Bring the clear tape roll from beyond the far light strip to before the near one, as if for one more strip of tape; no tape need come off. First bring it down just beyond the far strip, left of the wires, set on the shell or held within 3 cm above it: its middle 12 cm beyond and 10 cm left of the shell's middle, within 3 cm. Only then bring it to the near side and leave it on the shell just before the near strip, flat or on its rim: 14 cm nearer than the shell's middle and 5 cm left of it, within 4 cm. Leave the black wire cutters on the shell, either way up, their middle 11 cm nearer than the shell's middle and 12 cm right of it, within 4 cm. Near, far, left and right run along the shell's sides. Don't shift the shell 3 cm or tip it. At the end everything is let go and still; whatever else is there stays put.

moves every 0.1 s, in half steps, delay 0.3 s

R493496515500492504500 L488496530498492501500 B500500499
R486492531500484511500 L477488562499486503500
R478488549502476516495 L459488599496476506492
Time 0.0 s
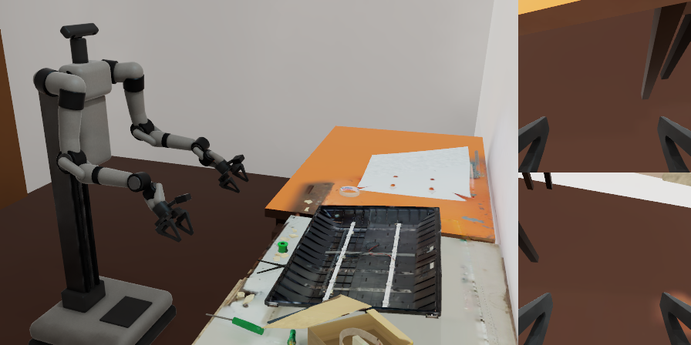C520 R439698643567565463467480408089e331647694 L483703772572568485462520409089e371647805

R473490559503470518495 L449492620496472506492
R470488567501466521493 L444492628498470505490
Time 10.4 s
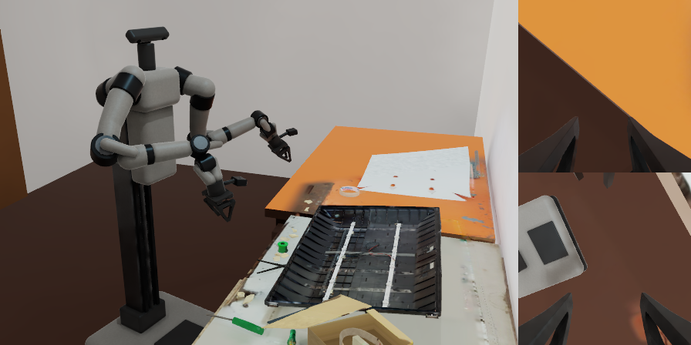C520 R471681645519597513557500418056e386613621 L535687814554581520535500406039e439649768

B519499494
B520499494
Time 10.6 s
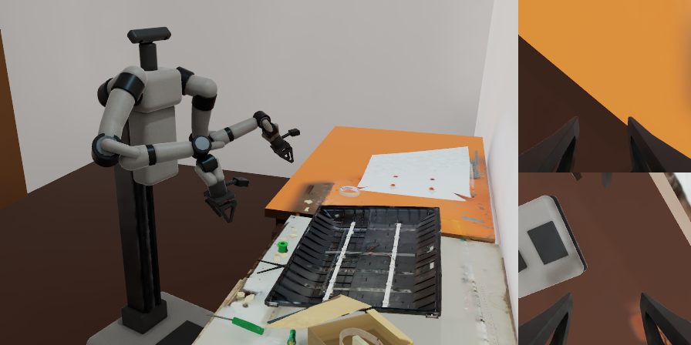C520 R473681643519597513556500417056e387613620 L537687812555581520534500406039e441649766

B520499494
B520499494
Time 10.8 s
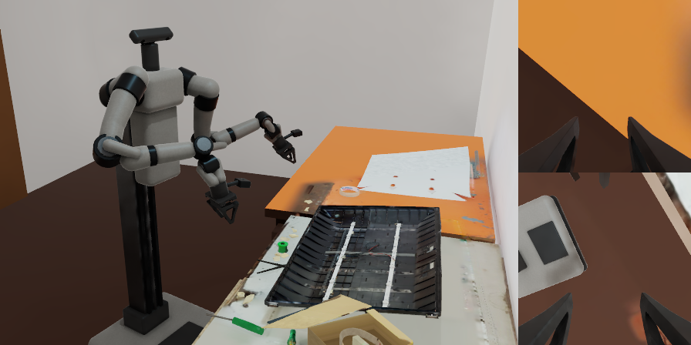C520 R474681641519597512556500417056e388613619 L540687810555581520534500406039e443649764

B520499494
B519498494
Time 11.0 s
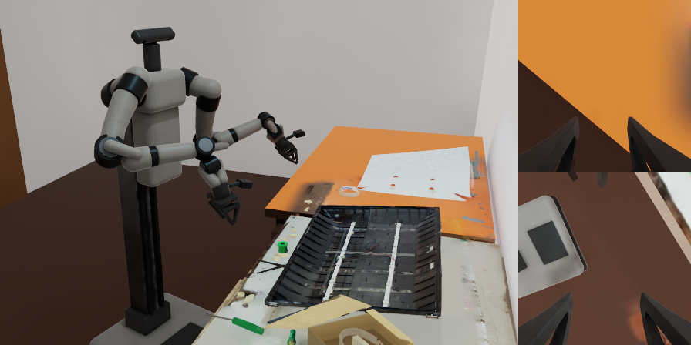C520 R476681639520597512555500417056e390613617 L542687807555581519533500406039e446649762

B519498494
B519498494
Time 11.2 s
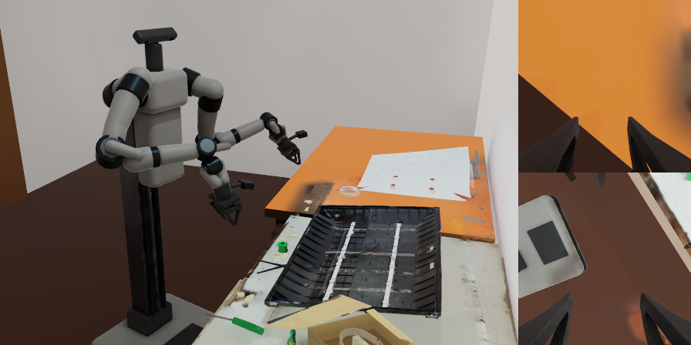C520 R477681638520597512555500416056e391613616 L545687805555581519532500405039e448649761

B519499494
B519499494
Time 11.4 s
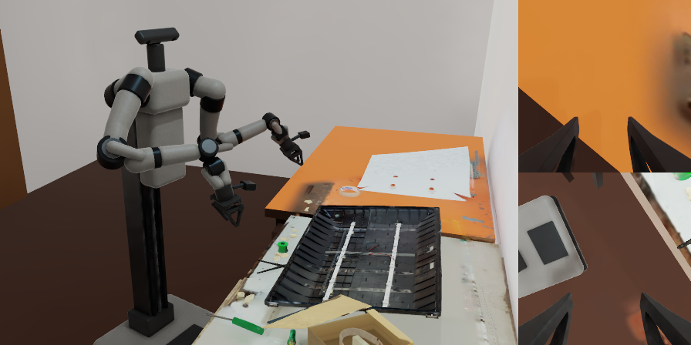C520 R479681635520597512554500416056e393613615 L547687803555581519532500405039e450649759

B520499494
B520499494
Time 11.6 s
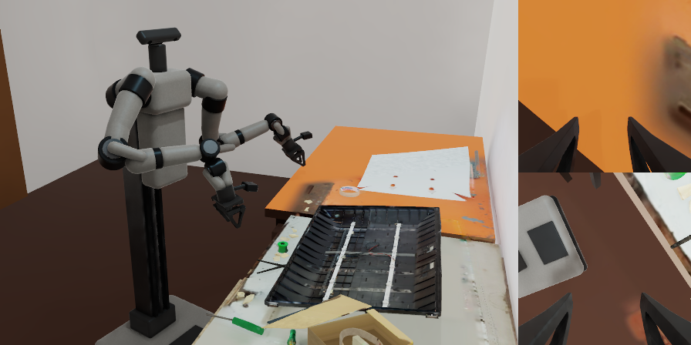C520 R480681633520597512553500415056e394613613 L550687800555581518531500405039e452649757

B520499494
B520499494
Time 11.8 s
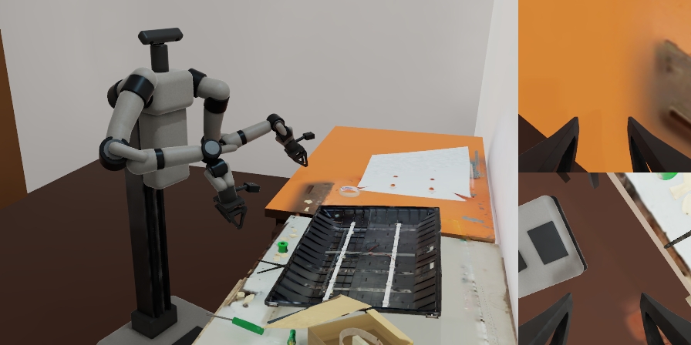C520 R481681632520597512553500415056e395613612 L552687798555581518531500405039e454649755

B519499494
B519499494
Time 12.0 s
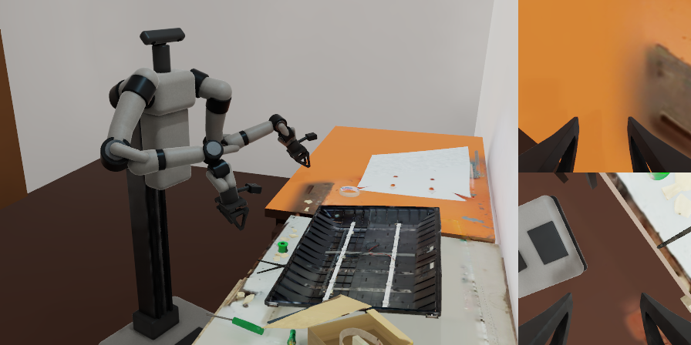C520 R483681630520597512552500415056e396613610 L555687795555581518530500405039e457649753

B519499494
B519499494
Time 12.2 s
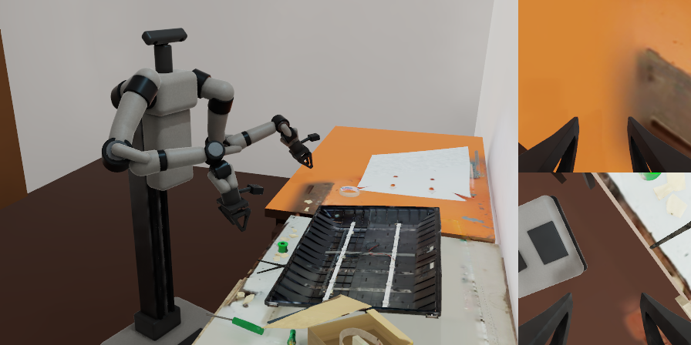C520 R484681628520597512552500414056e398613609 L557687793555581517529500404039e459649752

B519499494
B520499494
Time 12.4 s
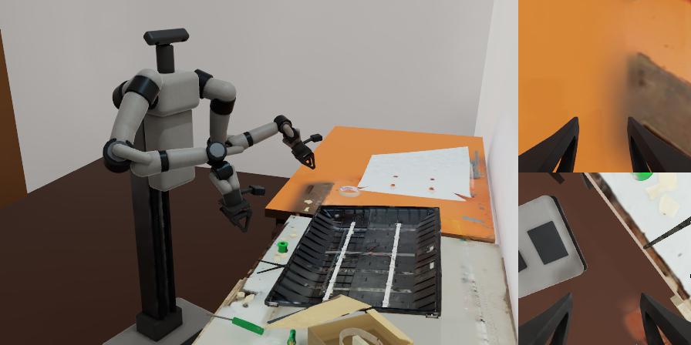C520 R486681626520597511551500414056e399613607 L560687790556581517529500404039e461649750

B520499494
B520499495
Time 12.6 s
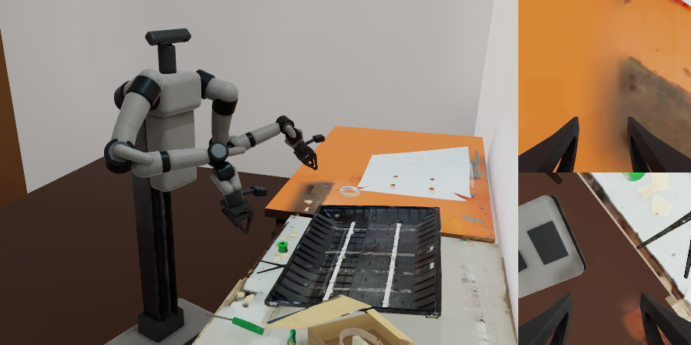C520 R487681624520597511551500414056e400613606 L562687788556581517528500404039e463649748

B520499494
B519499494
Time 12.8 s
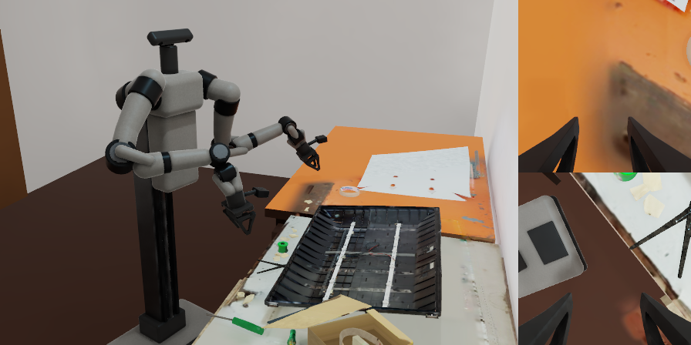C520 R488681622520597511550500414056e402613604 L565687786556581516528500404039e465649746

B519499494
B519499494
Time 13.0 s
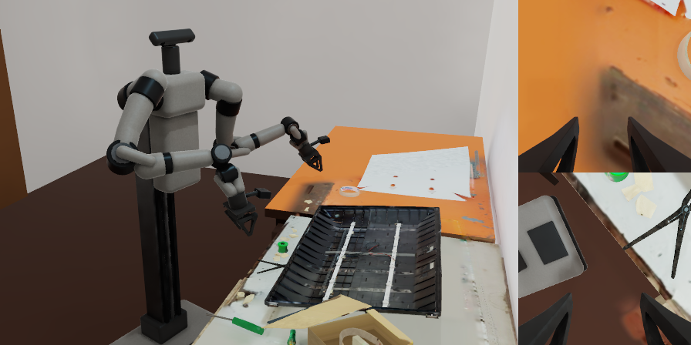C520 R490681620520597511550500413056e403613603 L567687783556581516527500404039e468649744

B519498494
B520498494
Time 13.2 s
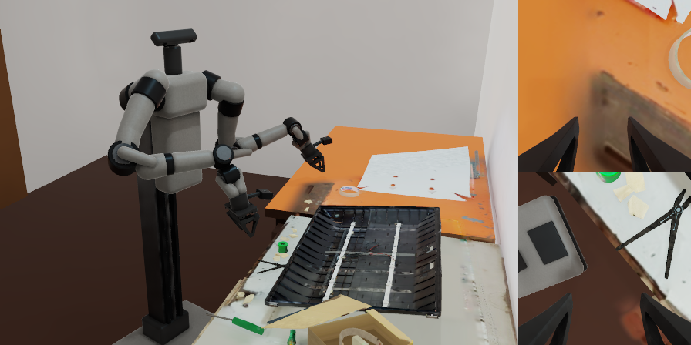C520 R491681618520597511549500413056e404613601 L569687781556581516526500404039e470649742

B520499494
B520499494
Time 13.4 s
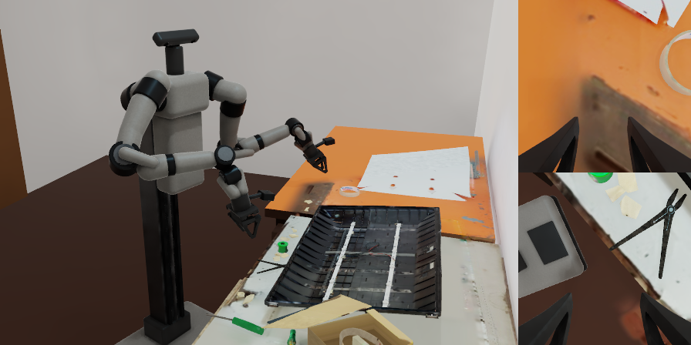C520 R493681616520597511549500413056e405613600 L572687778556581515526500403039e472649740

B520499494
B519499494
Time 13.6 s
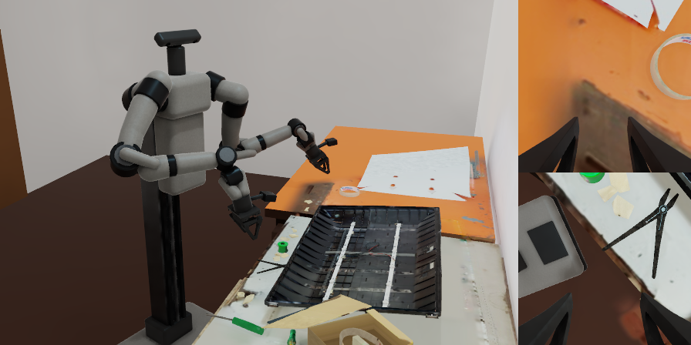C520 R494681613520597511548500412056e406613598 L574687775556581515525500403039e474649738

B519499494
B519499494
